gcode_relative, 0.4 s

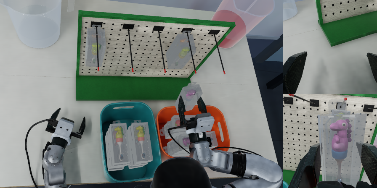R 308 -125 273, 98 12 13, 11 -99 13, 48. L 327 218 56, 92 -30 -25, -33 -94 -9, 82. Camera 8 211 978, 39 -24 -89, -7 -97 23

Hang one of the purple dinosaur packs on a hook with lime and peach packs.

T1 G91 G1 X17.9 Y1.8 Z0.9 A3.7 B-0.3 C-2.3 S6.6
